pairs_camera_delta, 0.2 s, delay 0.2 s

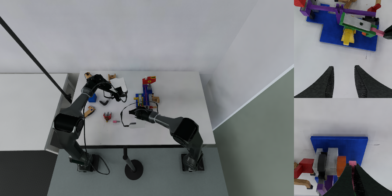R -40 85 990, -4 5 100, -100 5 -5, 8. L -150 -27 944, 48 26 83, 30 85 -44, 30. Camera 980, 1 -50 -87

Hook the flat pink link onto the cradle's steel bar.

R: position x=+0 y=+1 z=+3 rotation rx=-0.4 ry=+0.4 rz=-0.3 grip=-8 | L: position x=+0 y=+0 z=+0 rotation rx=+0.1 ry=+0.1 rz=+0.0 grip=+1
